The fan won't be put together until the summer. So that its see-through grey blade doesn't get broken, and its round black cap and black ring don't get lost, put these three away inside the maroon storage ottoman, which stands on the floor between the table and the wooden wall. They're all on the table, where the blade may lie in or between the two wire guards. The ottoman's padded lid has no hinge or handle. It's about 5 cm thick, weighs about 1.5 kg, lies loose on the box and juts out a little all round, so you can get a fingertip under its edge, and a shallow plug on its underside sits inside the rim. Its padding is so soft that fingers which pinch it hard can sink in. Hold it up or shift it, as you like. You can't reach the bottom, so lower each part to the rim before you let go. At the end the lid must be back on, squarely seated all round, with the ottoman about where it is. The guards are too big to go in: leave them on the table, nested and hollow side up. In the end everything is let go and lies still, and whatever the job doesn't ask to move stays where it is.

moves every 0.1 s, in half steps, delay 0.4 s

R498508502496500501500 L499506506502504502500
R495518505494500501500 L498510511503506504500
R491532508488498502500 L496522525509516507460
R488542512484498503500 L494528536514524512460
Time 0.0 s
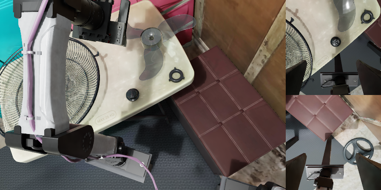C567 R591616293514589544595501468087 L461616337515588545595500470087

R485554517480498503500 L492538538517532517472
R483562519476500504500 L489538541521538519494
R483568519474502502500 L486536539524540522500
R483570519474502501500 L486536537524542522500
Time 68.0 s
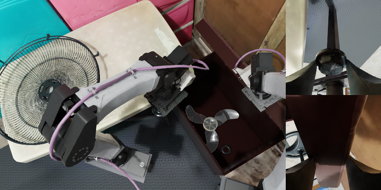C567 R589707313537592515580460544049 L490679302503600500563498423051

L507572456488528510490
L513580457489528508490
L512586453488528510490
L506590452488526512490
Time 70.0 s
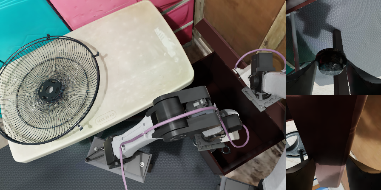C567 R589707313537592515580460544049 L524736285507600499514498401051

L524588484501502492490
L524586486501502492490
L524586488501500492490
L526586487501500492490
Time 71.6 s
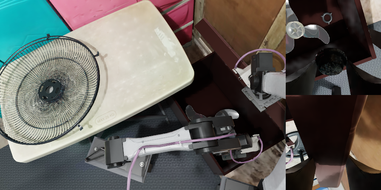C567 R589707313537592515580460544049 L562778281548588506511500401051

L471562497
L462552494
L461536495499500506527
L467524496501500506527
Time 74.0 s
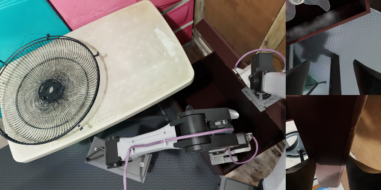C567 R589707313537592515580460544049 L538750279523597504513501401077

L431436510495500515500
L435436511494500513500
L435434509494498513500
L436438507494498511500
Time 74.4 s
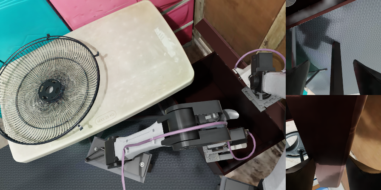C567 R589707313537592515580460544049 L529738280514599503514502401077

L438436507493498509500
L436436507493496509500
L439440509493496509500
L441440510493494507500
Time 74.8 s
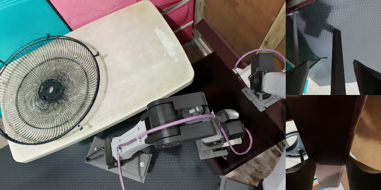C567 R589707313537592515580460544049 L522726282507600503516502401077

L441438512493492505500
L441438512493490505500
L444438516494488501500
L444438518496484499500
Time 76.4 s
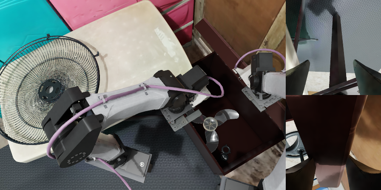C567 R589707313537592515580460544049 L496682299508599507551502414077

R473518484505500491500 L475466541506472489500
R469520483507500491500 L471464546508470488500
R464524480506500489500 L464462549508468488500
R468522481506500489500 L469468542507472491500
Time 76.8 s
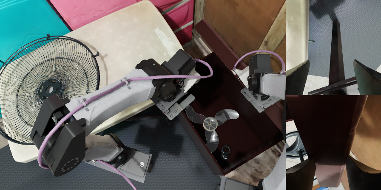C567 R588708312539591516580458544049 L492675307513598513565502424077

R471524483504500489500 L469468542508472490500
R471526485504500489500 L466472538509474492500
R473526482504500489500 L464472539509474492500
R480522487503500491500 L475480529505482495500
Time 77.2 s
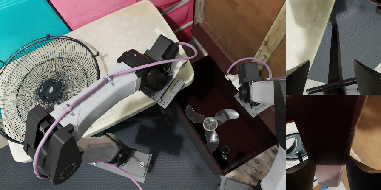C567 R583711309544587519577452542049 L486667315515596522578502438077

R486518490 L479482522503486495500
R491516493 L480482516502488498500
R491516493 L482480515504488497500
R491516493 L486480515504490497500
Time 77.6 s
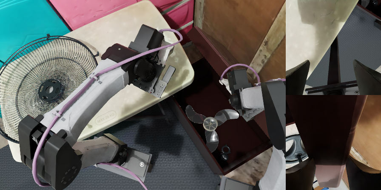C567 R580713307548585522574447541049 L481663321516594529586501449077

R491516493501500496500 L486484515504490497500
R491516493 L486486513502490498500
R491516493 L486486513502490498500
R493514495 L488486512502492498500
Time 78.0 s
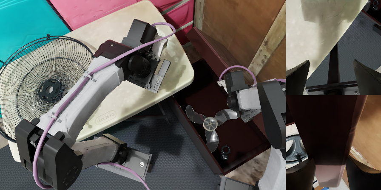C567 R579713307549584522574446541049 L479660323515594531588501453077

R493514495 L490488512502492498500
R493514495 L491494508
R493514495 L493498505
R495514495 L494500503
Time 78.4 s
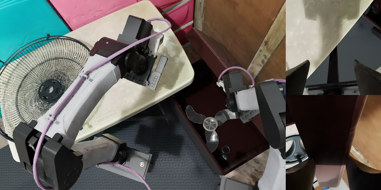C567 R578713306550584522573445540049 L477657324515593533590501456077

R495512495 L494500503
R495512497 L494500503
R497510496 L494500503
R497510496 L494500503
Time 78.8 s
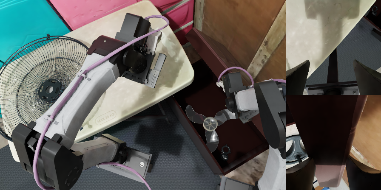C567 R578714306550583522573445540049 L477656325515593533590501457077

R497510496 L494500503
R498510498 L496500503
R498510498
R498510498
R498508498
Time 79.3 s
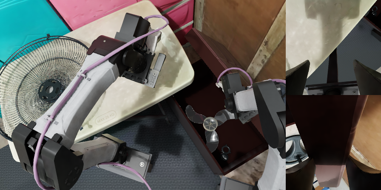C567 R578714306551583522573445540049 L477656325515593533591501458077

R498508498
R498508498
R498508498
R498508498
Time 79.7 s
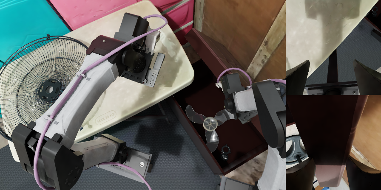C567 R578714306551583522573444540049 L476656325514593533591501459077

R498506500
R498506500
R491508493500500500500 L498470502
R486512488502500498500 L497440505
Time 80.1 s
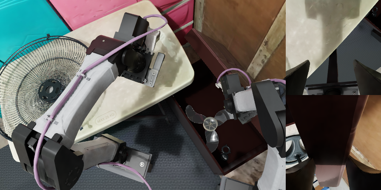C567 R578714306551583522573444540049 L476656325514593533591501459077

R483512485503500495500 L498428511504498497500
R468522469506500487500 L502442510
R458532455508500476500 L503460504
R468526459506500479500 L503482504
R474530454505500473500 L505500505
R479534449504500465500 L502512502494502503500
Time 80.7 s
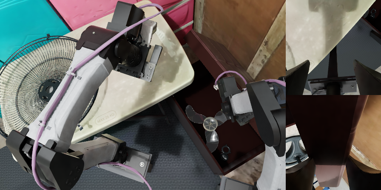C567 R576716305553581524571442539049 L475646326515592535592501460077

R488528451502502465500 L502512500494502503500
R490530453505500459500 L502512500494502503500
R493532450506498452500 L502512502
R503522457505498457500 L502512502
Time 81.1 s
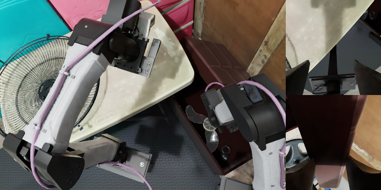C567 R567724299561573530564432536049 L475641326515592537592501460077

R501520459506496454500 L502512502
R501522461505494446500 L502510502
R508514466504492453500 L502510502
R503514469506488454500 L502510500
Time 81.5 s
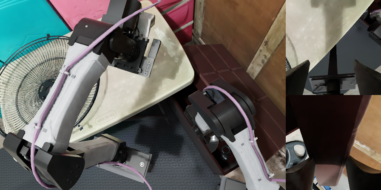C567 R561733294570562534554422532049 L475641326515592536592501460077

R499514472505486448500 L502506500
R505510473504486453500 L502506500
R495512472505484457500 L502506500
R489506471502488455500 L502506500
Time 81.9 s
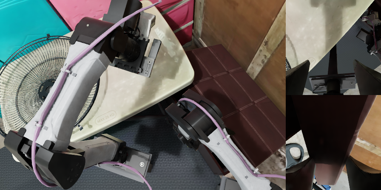C567 R555741291578551536543414529049 L475641326515592535592501460077

R494500475499486460500 L502506500
R498504474498486466500 L502506500
R498504476494490465500 L502504500
R512514478490490467500
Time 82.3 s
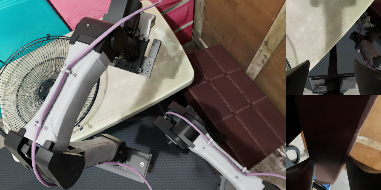C567 R550748289584539538531408525050 L475641326515592535592501460077

R531522478487490470500
R550522483481492475500
R560526485476494480500
R549518489475496482538
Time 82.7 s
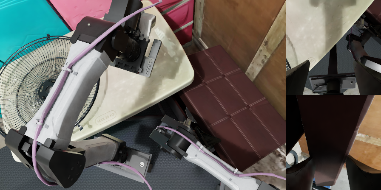C567 R544756287586528543521404520050 L475642326514593535592501460077

R551508491474494480538
R551498489476496478523
R548492486476498478500
R550490485476498480500
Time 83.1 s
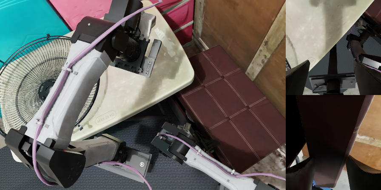C567 R545764286584530546523405521063 L475642326514593534592501460077

R552494483477500482500
R553498481476502488500
R557500478474502490500
R550498475472502491500
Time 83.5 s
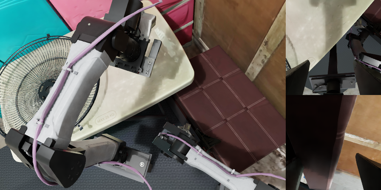C567 R545768286582534545526406523088 L475642326514593534592501460077

R544490472469502487500
R535490470471502487500
R526498465472504489500
R521510460475506494500
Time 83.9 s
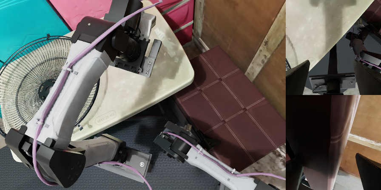C567 R545775286579543544535410524088 L475642326514593534592501460077

R518520454477508496500
R516524451479510498500
R509524448482510499500
R501508445484510499500
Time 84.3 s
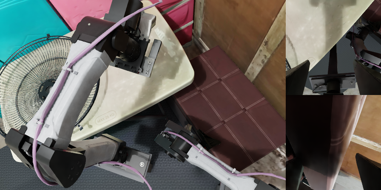C567 R545777286578545543537411527088 L475642326514593534592501460077

R499490447487510496500
R503464457489510496500
R500448465494512501500
R493424483495512507500
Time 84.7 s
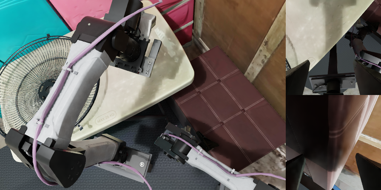C567 R542782283577551539542414529088 L475642326514593534592501460077

R482416499498512513500
R480432503498510513500
R485432507496508511500
R495430505494508511500
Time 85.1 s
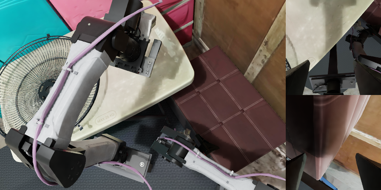C567 R543776279578549538538414533088 L475642326514593534592501460077

R499430504492506510500
R499436508492508510500
R499446506491508508500
R504454501491508506500
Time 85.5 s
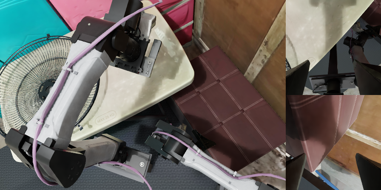C567 R537763283574554541545416530088 L475642326514593534592501460077

R506462497491508506500
R507468495493508505500
R507474493493508505500
R509480492493508505500
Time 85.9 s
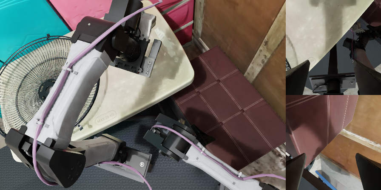C567 R534753287571557542548418530088 L475642326514593534592501460077

R509480492493508505500
R511480492492508503500
R509478492493510505500
R509480492493510505500
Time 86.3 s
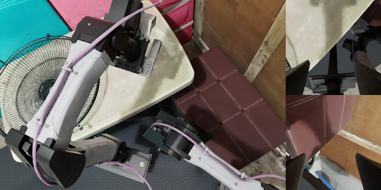C567 R533750288570558543549418530088 L475642326514593534592501460077

R510486490492510503500
R510492488492510503500
R512496486492508503500
R512496486492508503500
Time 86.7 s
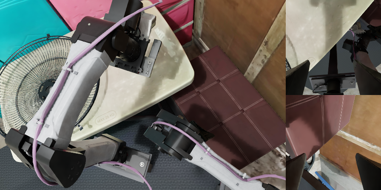C567 R533747289569559543550419530088 L475642326514593534592501460077

R514494485492510501500
R512494486492510503500
R510496488492510503500
R510496488492510503500
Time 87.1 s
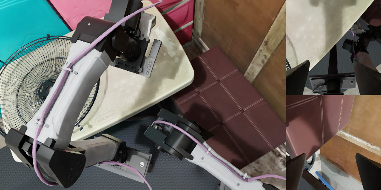C567 R533746289569559543550419531088 L475642326514593534592501460077

R510496488492510503500
R510496488492510503500
R510496486492510503500
R510496486492510503500
R510496488492510503500
R510496488492510503500
R510496488492510503500
R510496486492510503500
R510496486492510503500
R510496486494508503500
R510496486494508503500
R510496486494508503500
R508496488494508503500
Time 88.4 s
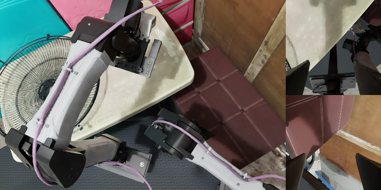C567 R533746289569559542551419531088 L475642326514593534592501460077

R506498489494508503500
R508498488494508503500
R506498489494508503500
R506498489494508503500
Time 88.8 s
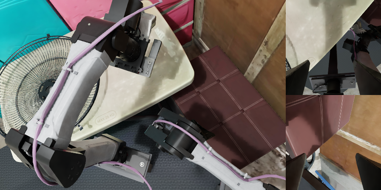C567 R533746289569560542551420531088 L475642326514593534592501460077

R506498489494508503500
R506498489494508503500
R506498489494508503500
R506496489496506501500
R507498491
R505500493
R505500495
R505500495
R505498495
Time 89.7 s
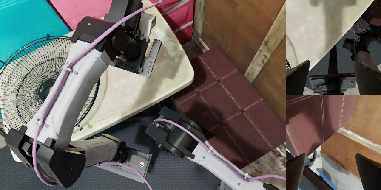C567 R534746288569561539553421531088 L475642326514593534592501460077

R505498495
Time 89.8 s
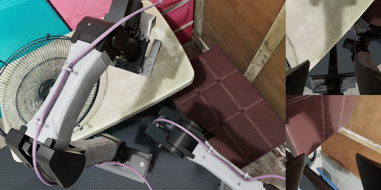C567 R534746288569561539553421531088 L475642326514593534592501460077

done
